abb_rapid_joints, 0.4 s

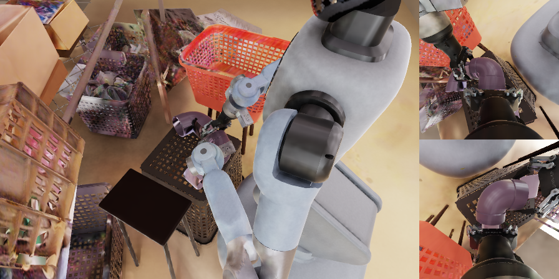R joints -45 43 -30 115 -73 -3 -61, 353 -121 402, 41 13 -90, 40 86 30, 87. L joints 67 -63 7 -113 60 2 58, 296 -17 404, 26 -49 -83, -74 45 -49, 102. Camera -7 522 1334, 30 -53 -79, -87 -49 0
T_ROB_R: MoveAbsJ [-45.0,43.3,-30.2,115.2,-72.9,-3.0,-61.3], vmax, fine, tool0;
T_ROB_R: g_MoveTo 87.3;
T_ROB_L: MoveAbsJ [66.9,-63.3,6.5,-112.8,59.8,2.4,57.8], vmax, fine, tool0;
T_ROB_L: g_MoveTo 101.8;

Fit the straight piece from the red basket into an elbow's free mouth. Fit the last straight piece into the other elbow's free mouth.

T_ROB_R: MoveAbsJ [-46.1,39.6,-21.2,121.0,-57.4,-9.0,-66.3], vmax, fine, tool0;
T_ROB_R: g_MoveTo 88.1;
T_ROB_L: MoveAbsJ [74.0,-60.5,-0.1,-118.0,53.4,4.2,53.4], vmax, fine, tool0;
T_ROB_L: g_MoveTo 103.4;
